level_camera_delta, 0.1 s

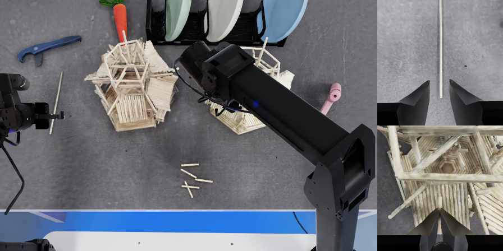R 106 719 378, 23 92 33, 83 -1 -56, 3. L -354 763 352, 1 87 48, 100 0 -1, 21. Camera 848, 2 92 39, 100 -2 0

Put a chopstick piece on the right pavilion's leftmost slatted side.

R500511503500499500497 L500500500500500500501
